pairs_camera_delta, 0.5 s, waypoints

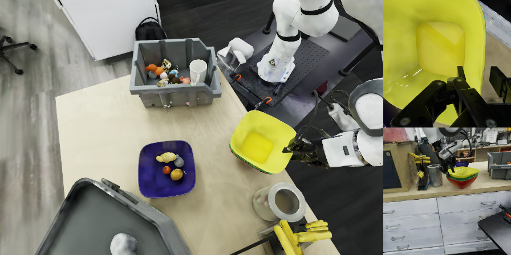R 333 89 599, -32 21 92, 76 64 11, 38. Camera 703, 0 -44 -90

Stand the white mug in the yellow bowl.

position x=-7 y=-40 z=-48 rotation rx=+0.6 ry=+3.8 rz=-4.4 grip=+1
